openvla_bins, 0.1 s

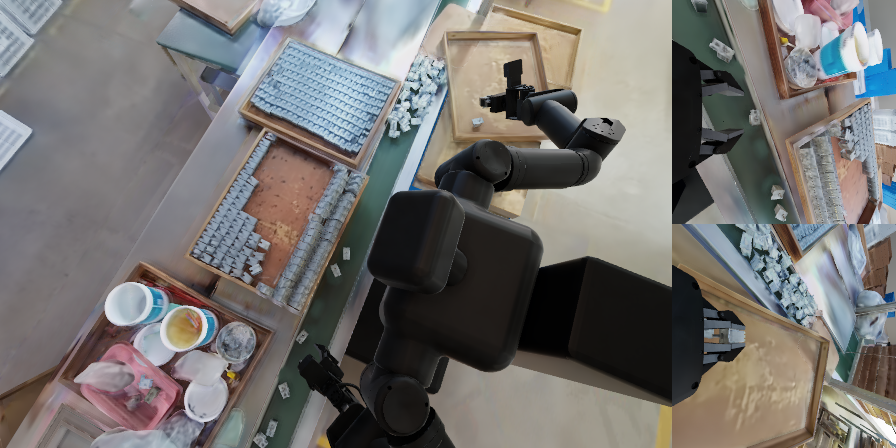R 551 -454 1191, -18 -39 90, 96 -28 7, 21. L -74 387 948, -47 -20 86, 69 -70 21, 54. Camera 1101, 0 -28 -96

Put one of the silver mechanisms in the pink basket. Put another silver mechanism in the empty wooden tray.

128 129 128 128 128 128 0 128 128 128 128 128 128 131
